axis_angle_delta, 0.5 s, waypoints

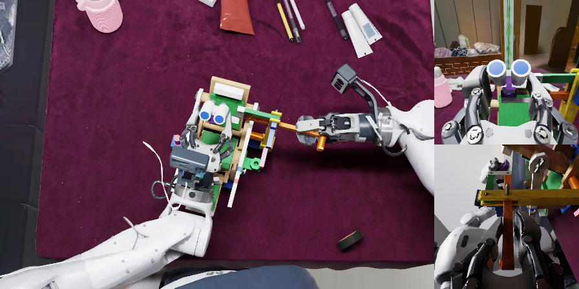R 427 -136 215, -3 100 -1, -1 -1 -100, 15. L 444 33 260, 92 -23 33, -24 -97 1, 53. Camera 118 21 1326, 24 0 -97, 2 -100 0

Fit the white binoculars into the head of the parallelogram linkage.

right position: 0.0 0.0 0.0; rotation: 0.24 -0.05 0.97 0.1; gripper: 0.0
left position: 0.4 -0.1 -0.4; rotation: -0.05 -0.99 0.12 0.1; gripper: 1.2
